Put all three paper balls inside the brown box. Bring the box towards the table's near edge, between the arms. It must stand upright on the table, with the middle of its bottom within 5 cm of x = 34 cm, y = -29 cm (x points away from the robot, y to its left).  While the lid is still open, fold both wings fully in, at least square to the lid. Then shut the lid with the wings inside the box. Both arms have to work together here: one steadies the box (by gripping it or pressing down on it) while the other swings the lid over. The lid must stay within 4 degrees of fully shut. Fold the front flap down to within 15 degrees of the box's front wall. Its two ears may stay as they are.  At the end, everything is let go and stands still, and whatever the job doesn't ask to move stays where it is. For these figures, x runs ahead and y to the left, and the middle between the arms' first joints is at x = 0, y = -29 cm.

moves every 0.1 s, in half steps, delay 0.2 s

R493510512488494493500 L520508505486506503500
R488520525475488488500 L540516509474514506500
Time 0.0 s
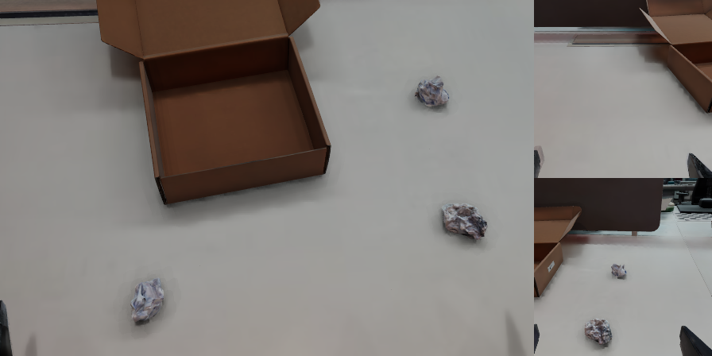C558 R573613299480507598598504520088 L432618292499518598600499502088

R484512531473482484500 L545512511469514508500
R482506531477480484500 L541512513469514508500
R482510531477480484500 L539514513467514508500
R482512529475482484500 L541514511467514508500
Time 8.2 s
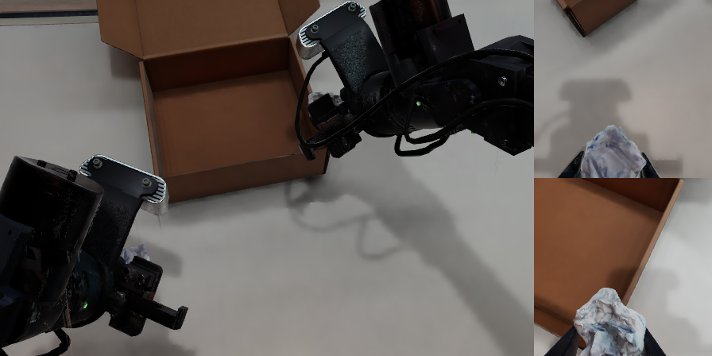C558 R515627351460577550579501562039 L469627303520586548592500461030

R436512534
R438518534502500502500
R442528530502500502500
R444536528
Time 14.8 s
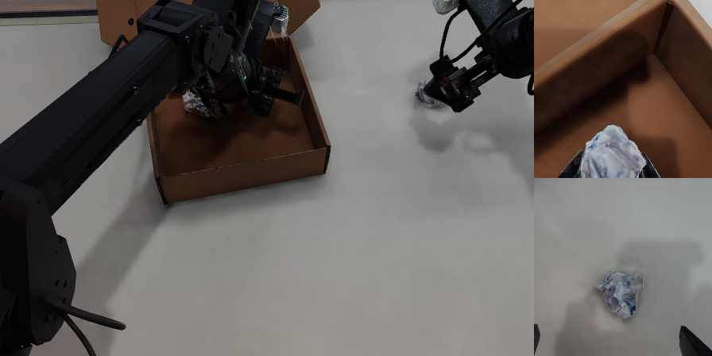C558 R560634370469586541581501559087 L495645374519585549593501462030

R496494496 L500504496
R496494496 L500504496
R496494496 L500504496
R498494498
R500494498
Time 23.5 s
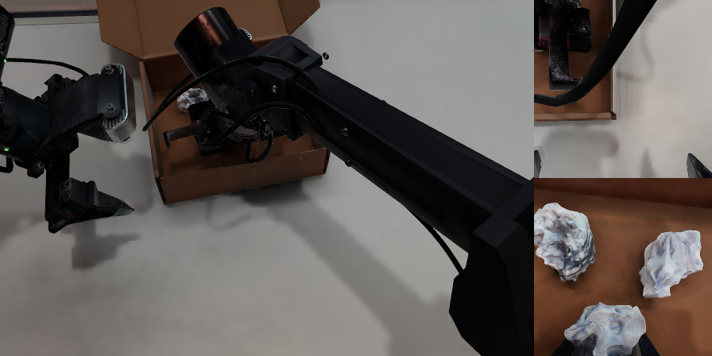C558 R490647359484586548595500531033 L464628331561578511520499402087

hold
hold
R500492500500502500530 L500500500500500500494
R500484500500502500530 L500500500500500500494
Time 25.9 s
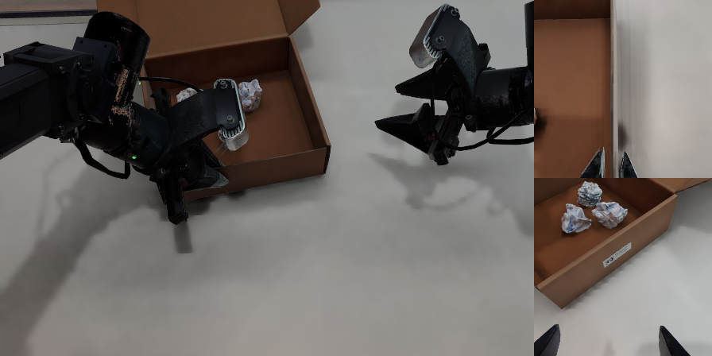C558 R538630354423555534545508589062 L489641337562578512520499402004

R511498487503484508500 L513488449500506500500
R509496489503486508500 L520490435500508500500
R507498488501488508500 L520492433502508500500
R507498488501488508500 L520494433502508498504
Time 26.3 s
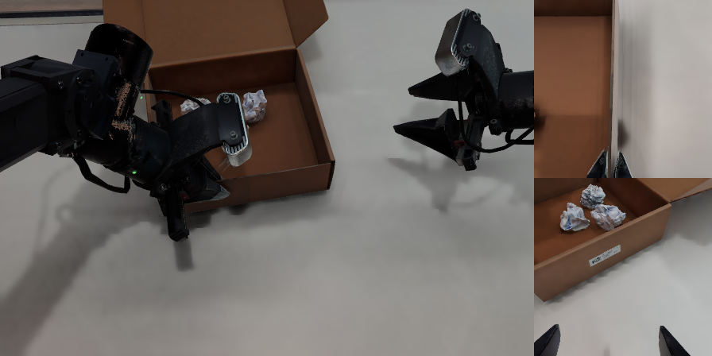C558 R542630353419551530538506592062 L490640329561579509518498402002

R507496488501490508500 L520494433504508498500
R507496490501490508500 L520494435504506498500
R503496490505478512500 L522494433504506498500
R503496488507468516500 L520494439504506498500
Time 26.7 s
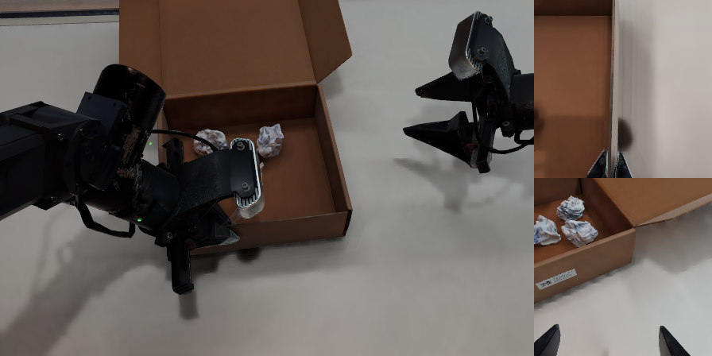C558 R544630353417549528534505594062 L494640315561579506513498401002

R501496484505474514500 L514494465504504498500
R497494484503484510500 L512494473504504498500
R493492487501490508500 L510496473
R493492489499492508500 L512496469504504498500
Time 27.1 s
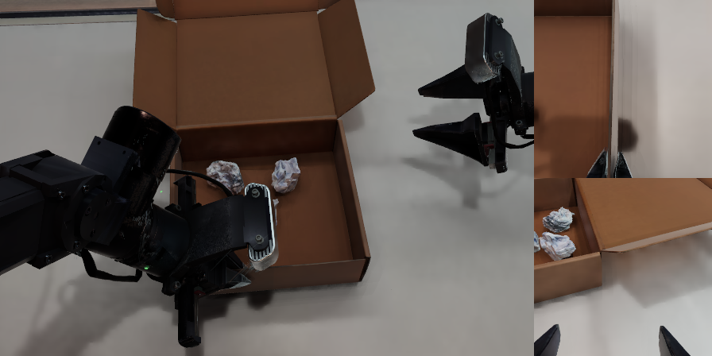C558 R545630353412544519522502598062 L496640305562579504510498400002

R495494490497494508500 L512496477
R495494492497496508500 L509498483504504498500
R496494494500498506500 L507500488
R498498496 L507500488
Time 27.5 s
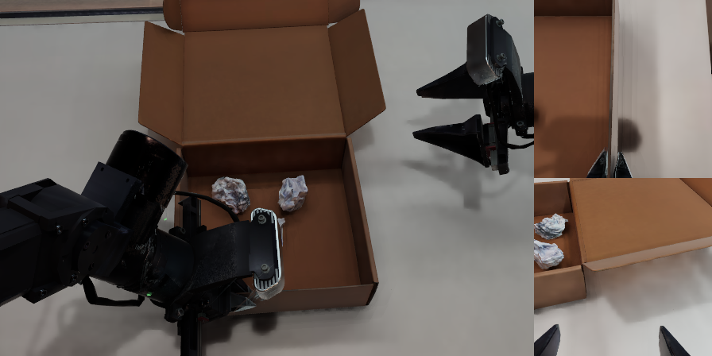C558 R544629352411542517519502598062 L498640299562579503507498400002

L507500488
L507502486
L507502486500502500500
L507500490
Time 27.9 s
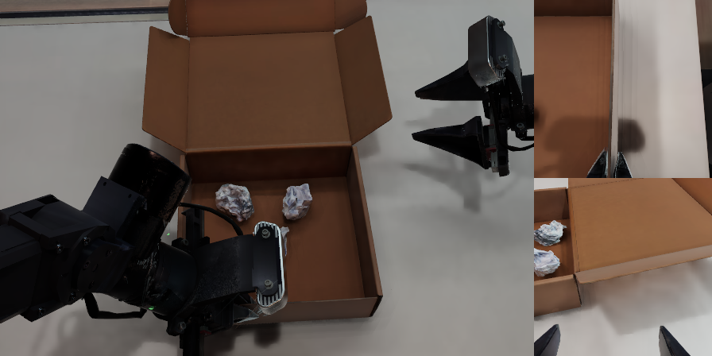C558 R544629352410541516519503598062 L498641296562578503506499400002

L504500494
L502500496
L500500496
L500500496
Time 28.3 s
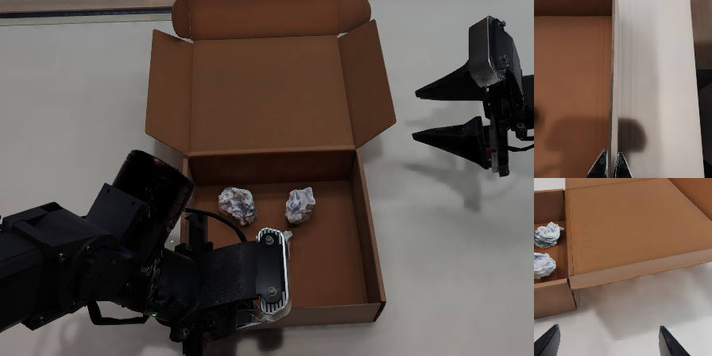C558 R544629352410541516519503598062 L499641296562578503506499400002

L502500496
L500500496
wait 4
R500498502500500500460 L498498498500500500540
R500500500500500500460 L496496500500500500540
R500500500500500500469 L482470503503496490530
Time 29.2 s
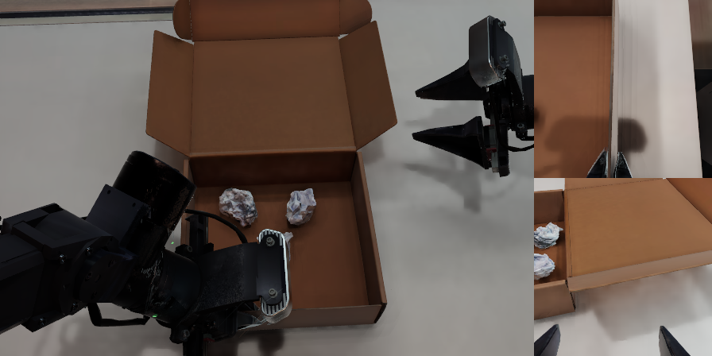C558 R544629352410541516519502598048 L499641295562579503506499400014

R500500500500500500488 L468446504503492482511
L464436506503492480500
L459454517503492480500
L452472527503492480500
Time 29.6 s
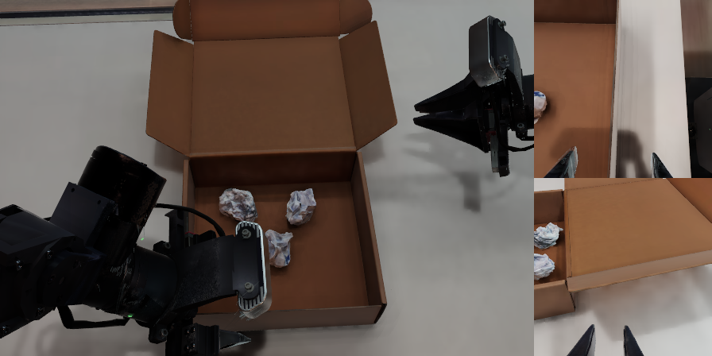C558 R544629352410541516519502598017 L494632296568573507510500401044

L449486539503494480500
L449492547505494482500
L451498551505496482500
L450496553507496482500
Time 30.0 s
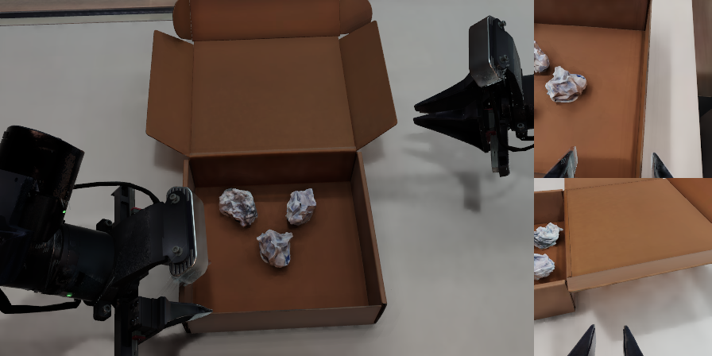C558 R544629352410541516519502598017 L484629302575565512517499401044

L454496555507496482500
L456496555507496482500
L460498559505496484500
L462496564505496486500
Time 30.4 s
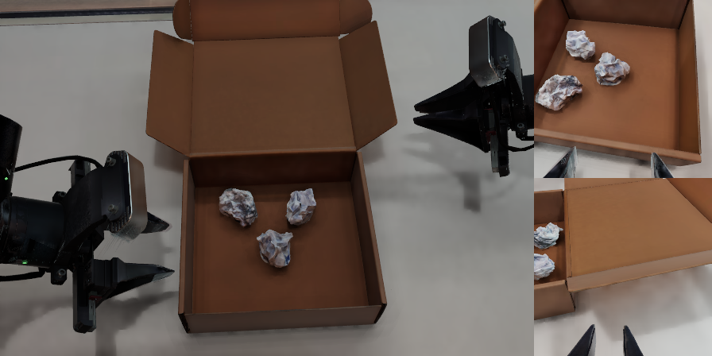C558 R544629352410541516519502598017 L475629312581556517521499402044

L468496564505498486500
L472498564503498488500
L476500567503498490500
L479498569503498490500
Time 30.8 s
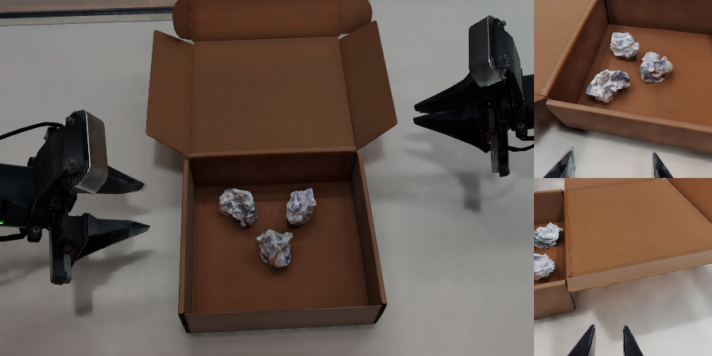C558 R544629352410541516519502598017 L468629325585549521524499403044

L481498569503498492500
L483498569503498492500
L483500569503498492500
L483500571501498492500
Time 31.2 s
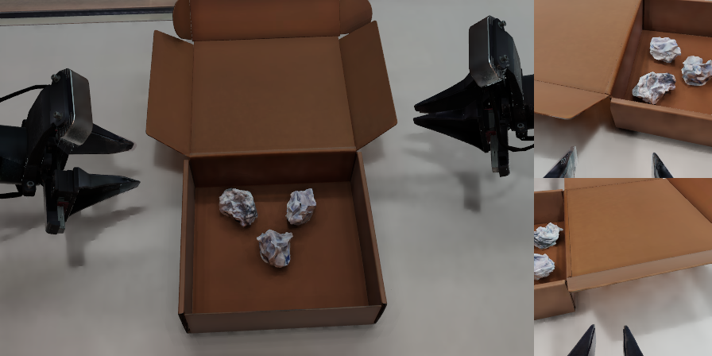C558 R544629352410541516519502598017 L464629338586545523526500403044

R487500509 L493500568498498494500
R475502518 L506498565498498494500
R466506526500504500500 L526498554
R464514526 L543498545
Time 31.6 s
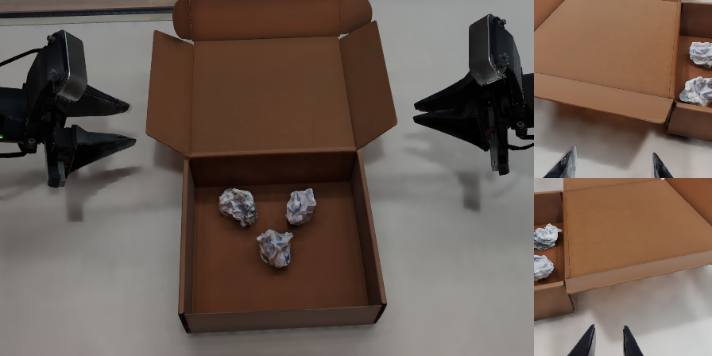C558 R543628353410540517519501598017 L462630352587542526528500404044

R461510519498504496500 L554490528
R455502511498504496500 L549484515
R449494507 L545482509
R448490503 L545476509
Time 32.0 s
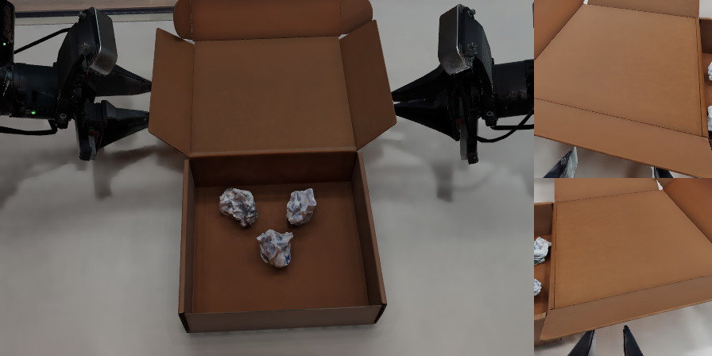C558 R535629356410540517520502598017 L471629357588541524527498404044

R462492503 L536480508
R476498504 L524490508
R490502505 L510494507
R492502503 L508494505
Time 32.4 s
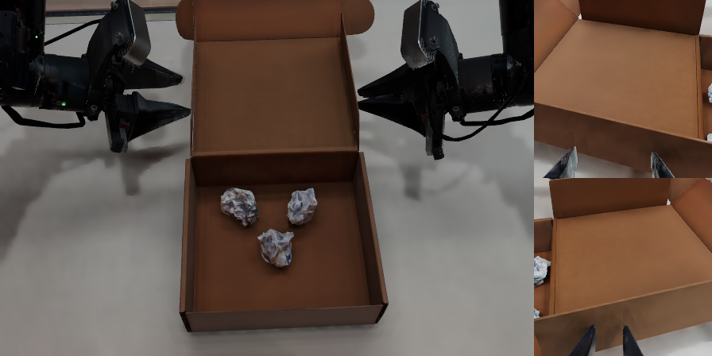C558 R528627356410540518520503598017 L477627358588542525528498404044

R498502500 L502492502
R506502500 L496494502
R522502501 L478494501
R534502500 L464492500
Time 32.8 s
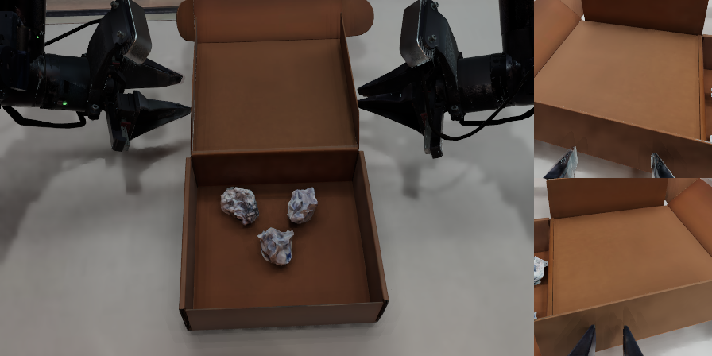C558 R528627356411541518521503598017 L477627358587542525529497404044

R544512505 L472490474504506504500
R540526505502500502500 L483492447501508512500
R523550512503498512500 L495490429501510516500
R513568519503498520500 L501492428501510518500
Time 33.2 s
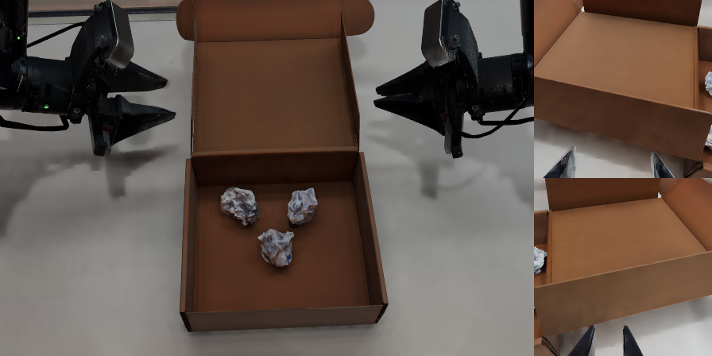C558 R535628356410540519521502598017 L472627353587544523527497404044

R502570524505498522500 L501498432501508520500
R496560526506500524500 L503502432501508520500
R485540519507500518500 L511502433501510520500
R477526515505500512500 L516504435501508518500
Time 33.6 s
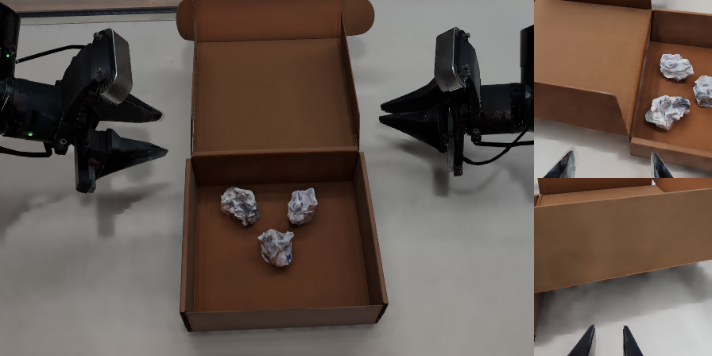C558 R536640360406527519520503598017 L473625339583553517521499402044

R463510510504500506500 L522508437501508518500
R452508503 L528508442501506516500
R456508501 L532510444501506516500
R466510504 L532510448501504514500
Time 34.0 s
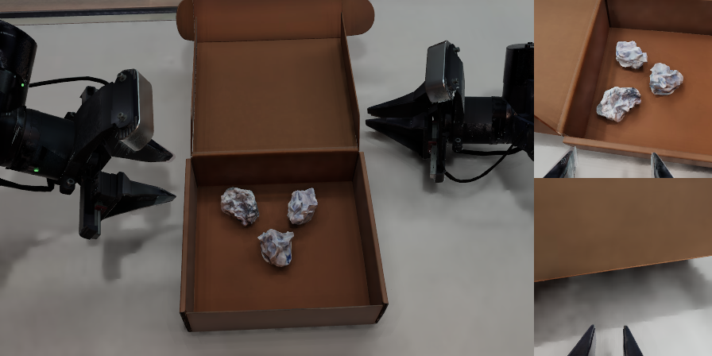C558 R530643361404520518519502598017 L478626325578562511515499401044

R476512506498506498500 L534510448501504514500
R480512507498506498500 L533508450501504514500
R480512507 L533508450501504514500
R480512507 L531510450501502516500
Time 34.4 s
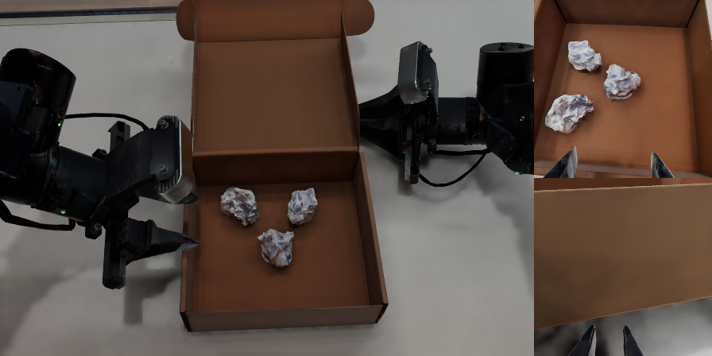C558 R524642360404520518519502598017 L485628313573568506510499400044

R482512507 L529510454499502514500
R482510507 L527508462501502512500
R484510507 L520506471501500510500
R491510507 L511504487502498506500
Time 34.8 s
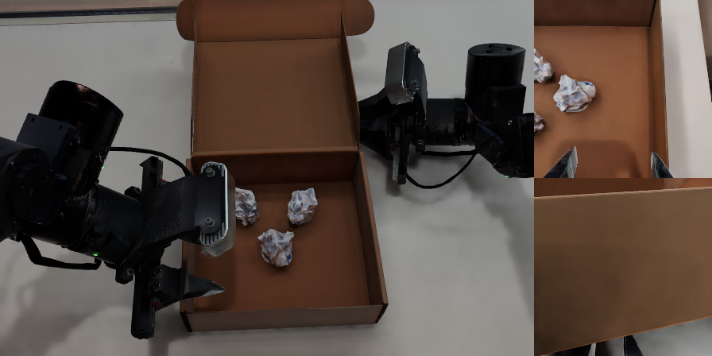C558 R521643360404521518519503598017 L491629303567574503506499400044

R497510508 L507504492502498504500
R499510510 L509504491502500506500
R499510510 L511502489502500506500
R499510508 L507502490
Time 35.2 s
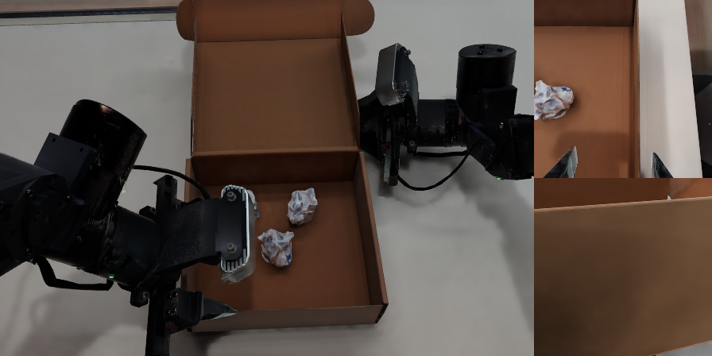C558 R519643360404521517518503598017 L494630299565576502504498400044

R500506506 L505504492502498504500
R500504504 L506502494
L508502495504500504500
L506502496
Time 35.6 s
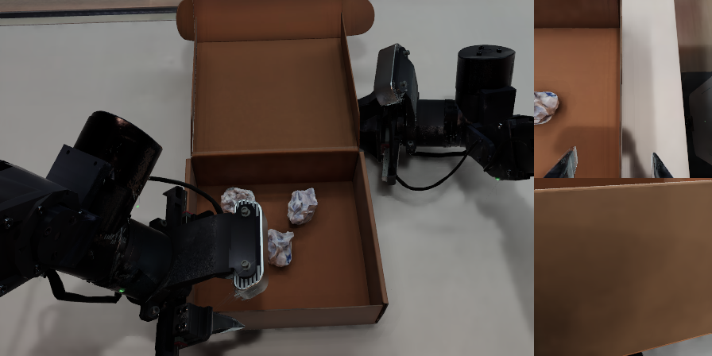C558 R520644361404521519520502598017 L495630296564577501504498400044

hold
L500500506
L499500508
L499500508
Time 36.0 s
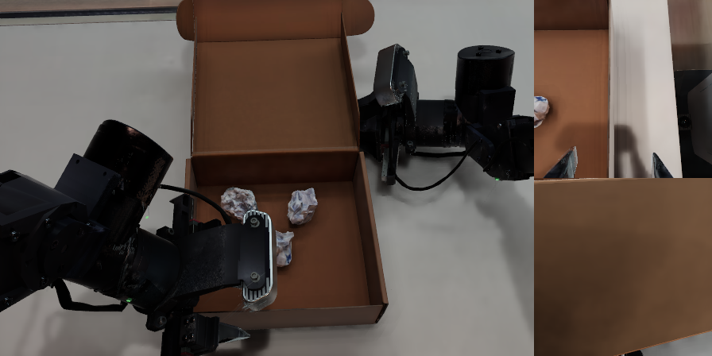C558 R520644361404522520521502598017 L496631294563578501503498400044

L499500508
L499500508
L500500506
hold
hold
